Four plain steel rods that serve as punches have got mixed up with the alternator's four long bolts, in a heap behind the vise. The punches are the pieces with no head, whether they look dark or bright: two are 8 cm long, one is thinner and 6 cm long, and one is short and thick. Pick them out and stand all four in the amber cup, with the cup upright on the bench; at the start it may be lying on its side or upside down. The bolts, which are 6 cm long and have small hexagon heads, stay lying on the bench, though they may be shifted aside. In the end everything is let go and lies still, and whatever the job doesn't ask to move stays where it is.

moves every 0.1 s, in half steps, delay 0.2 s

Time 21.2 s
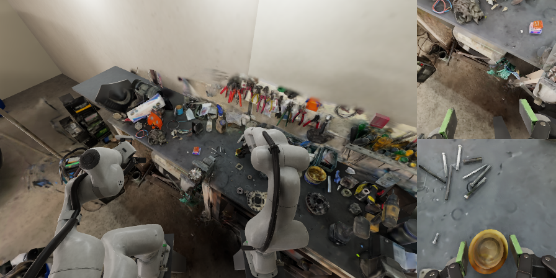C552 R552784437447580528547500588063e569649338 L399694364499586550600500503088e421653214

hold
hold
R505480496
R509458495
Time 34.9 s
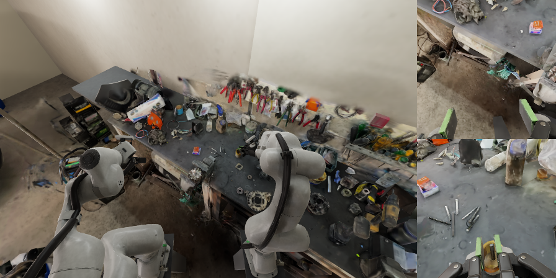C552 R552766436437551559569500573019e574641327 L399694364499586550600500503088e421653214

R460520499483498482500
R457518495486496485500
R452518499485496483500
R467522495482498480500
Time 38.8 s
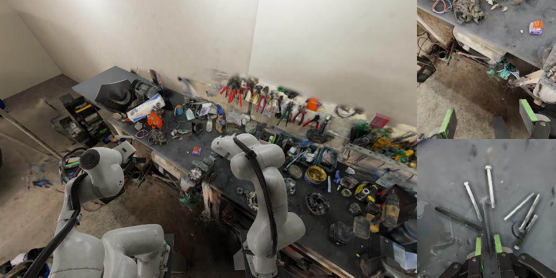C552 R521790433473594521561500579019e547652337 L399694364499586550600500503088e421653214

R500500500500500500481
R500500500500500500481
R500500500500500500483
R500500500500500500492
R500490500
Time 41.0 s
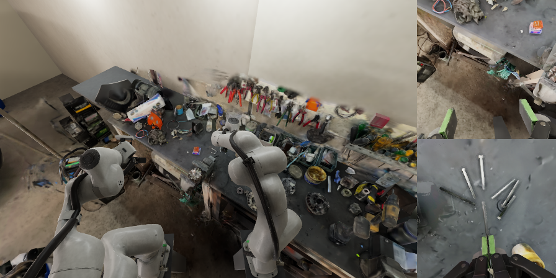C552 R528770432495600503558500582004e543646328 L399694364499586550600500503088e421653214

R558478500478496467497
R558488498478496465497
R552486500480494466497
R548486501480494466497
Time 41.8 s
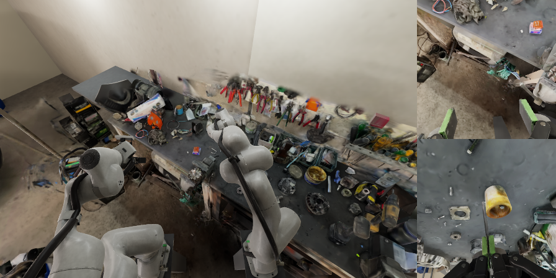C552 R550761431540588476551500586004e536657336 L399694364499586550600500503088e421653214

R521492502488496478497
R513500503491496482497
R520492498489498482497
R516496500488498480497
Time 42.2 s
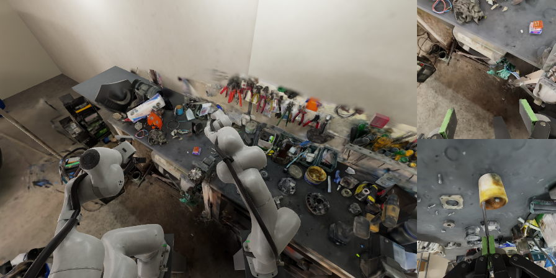C552 R554761431554578470549499587004e532665340 L399694364499586550600500503088e421653214

R509502504492498486497
R511500501492496488497
R515494500492498488497
R515498500495498489497
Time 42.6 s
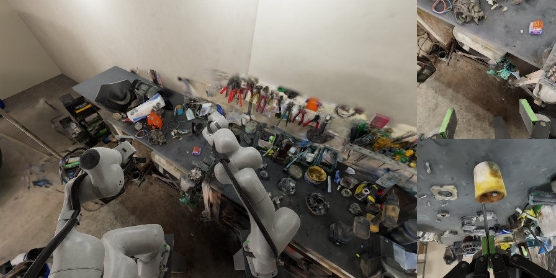C552 R557761430563570466548500588004e530671343 L399694364499586550600500503088e421653214

R507502502496498495497
hold
R500496500
hold
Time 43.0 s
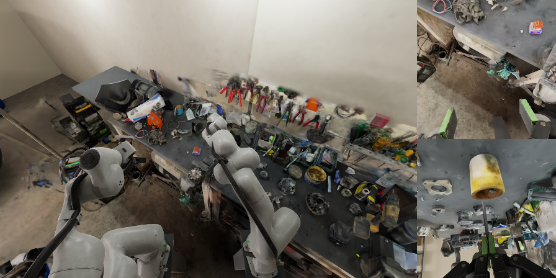C552 R559760430568564464547500588004e529675344 L399694364499586550600500503088e421653214

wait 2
R494512502
R491524505
R490532507
R493528506
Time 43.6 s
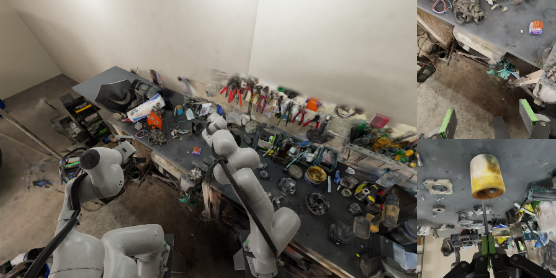C552 R559761430568564464547500589004e529675344 L399694364499586550600500503088e421653214

R495518505
R495508504
R495510505
R495514504
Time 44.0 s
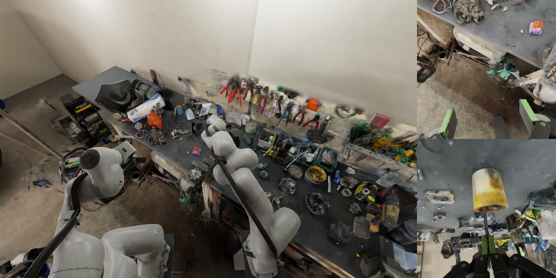C552 R557766431568564464546500589004e528679346 L399694364499586550600500503088e421653214

R495516504
R497514503
R497510503
R499506502502500499514
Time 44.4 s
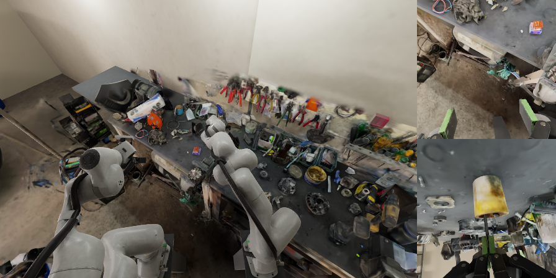C552 R557768432568564464546500589004e528680346 L399694364499586550600500503088e421653214

R499504502502500499513
R499502502500500500512
hold
hold
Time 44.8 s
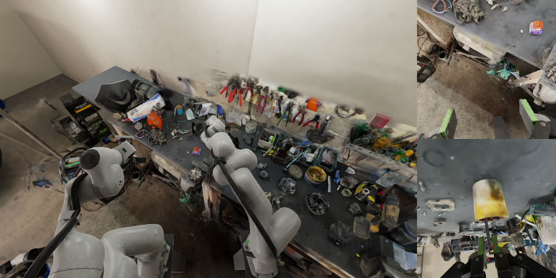C552 R556769432568564465546500589013e528681347 L399694364499586550600500503088e421653214

hold
R497484503
R493466504
R483460507504506505494
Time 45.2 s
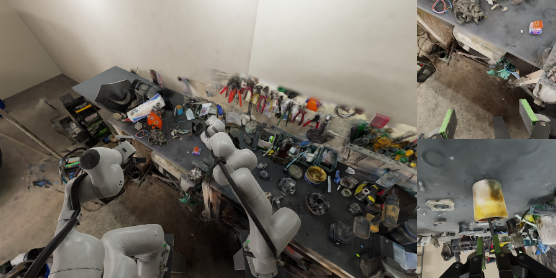C552 R556769432568564465546500589016e528681347 L399694364499586550600500503088e421653214

R477468506505512509493
R469492509509522516495
R462510513512528520500
R460520513517528522500
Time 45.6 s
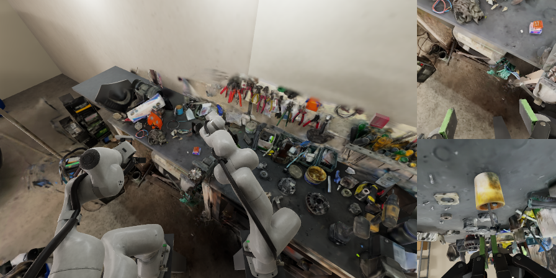C552 R552762433562569462552499585010e530680347 L399694364499586550600500503088e421653214

R461520511516528520500
R459520509518528520500
R461520511517528518500
R461522511519528517500
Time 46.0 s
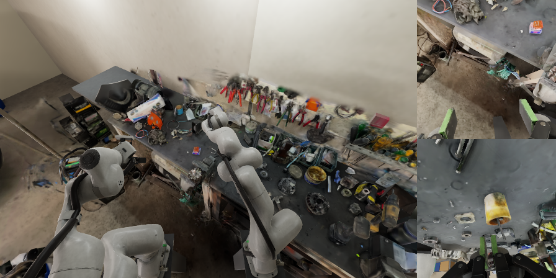C552 R544766436543581460569500573010e534680350 L399694364499586550600500503088e421653214

R461520509521528517500
R461520509523528516500
R462520506523528514500
R462520506522528513500
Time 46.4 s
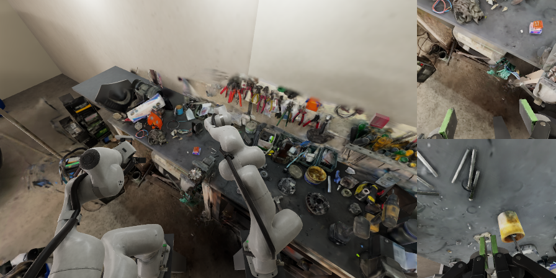C552 R536770439524591466583499557010e535675348 L399694364499586550600500503088e421653214

R463520508524528512500
R465520510524528510500
R467520507525528510500
R469518509525528508500
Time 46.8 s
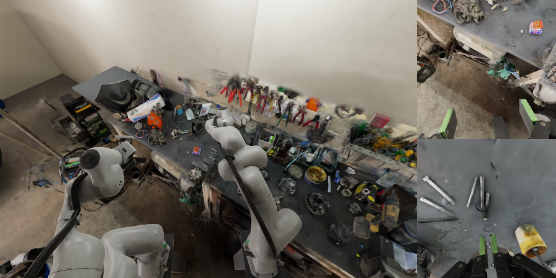C552 R529774441511597477592500540010e534668344 L399694364499586550600500503088e421653214

R472518506527528507500
R486510502516516504500
R490512501515516502500
R487510506517522501500
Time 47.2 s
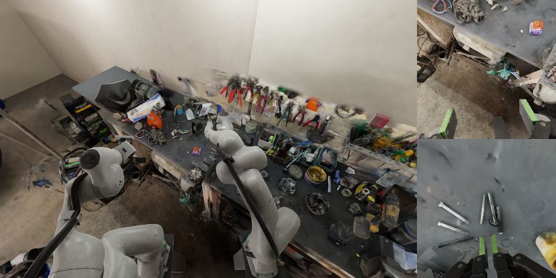C552 R522778443501600495598500519010e531662338 L399694364499586550600500503088e421653214

R488510503517516501500
R493512496515514500500
R501508502517518501500
R502512501519520501500
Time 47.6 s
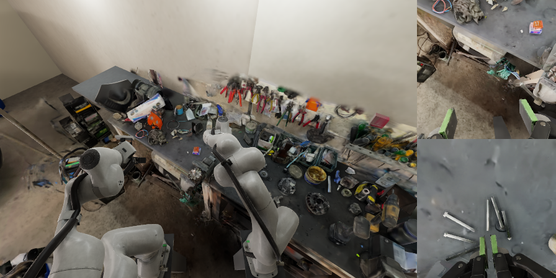C552 R519780444500600506600500507010e529661335 L399694364499586550600500503088e421653214

R499516496513514501500
R502514499508508498500
R505508503
hold
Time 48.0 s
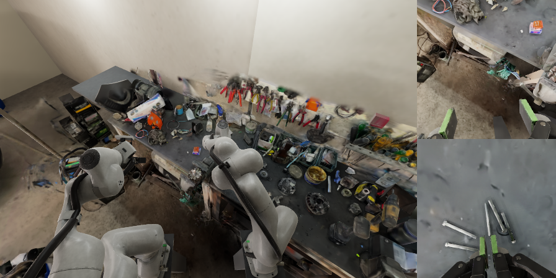C552 R519783444501599516600500496010e526660332 L399694364499586550600500503088e421653214

hold
hold
hold
hold
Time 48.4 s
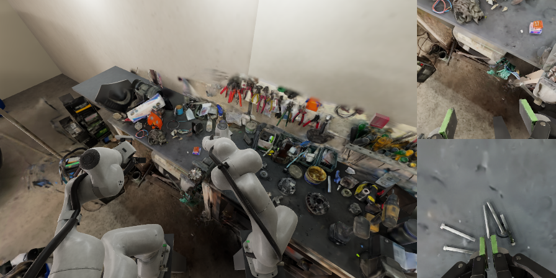C552 R519784445502599517600499495010e526661332 L399694364499586550600500503088e421653214

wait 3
R498506501
R499512502
R499518502
R499518504
R499514504
R500512506
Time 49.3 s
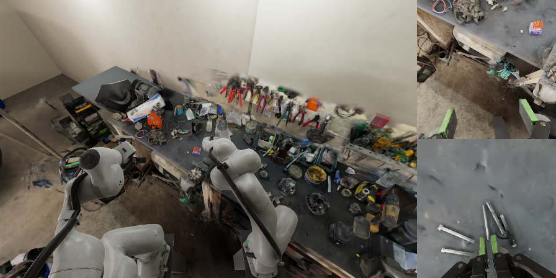C552 R519786444502599517600499494010e525662333 L399694364499586550600500503088e421653214

R499514504
R498516507
R497516505
R500514506
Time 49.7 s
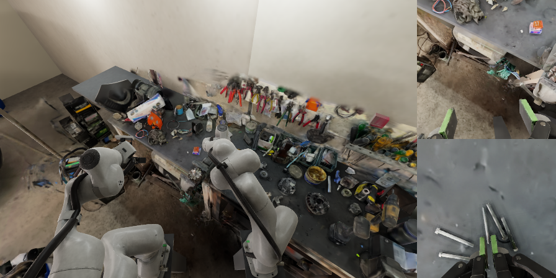C552 R519788445502599517600499494010e525663334 L399694364499586550600500503088e421653214

R499512504
R499512504
R499514502
R498518501
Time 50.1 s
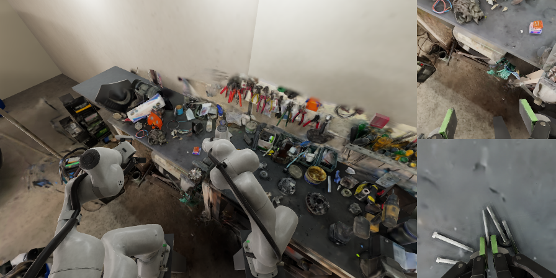C552 R519790445502599517600499494010e524665335 L399694364499586550600500503088e421653214

R500500500
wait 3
R500500500500500500491
R500500500500500500491
R500500500500500500492
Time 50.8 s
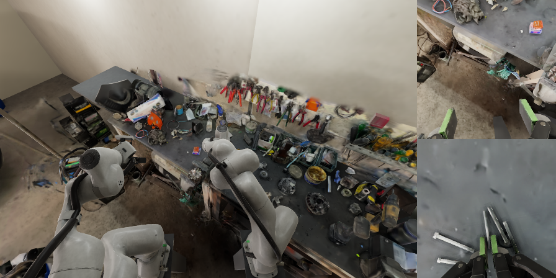C552 R519790446502598517600499494009e525665335 L399694364499586550600500503088e421653214

hold
R500490500
R500482500
R500464500
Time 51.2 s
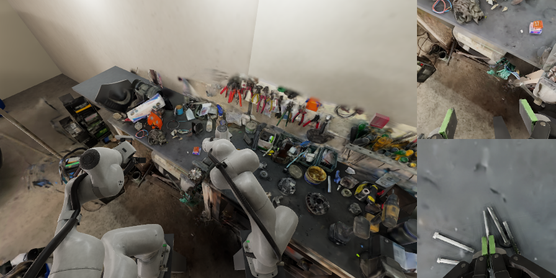C552 R519790446502598517600499494004e525664335 L399694364499586550600500503088e421653214

R499452498
R499468498
R501490498
R504508499
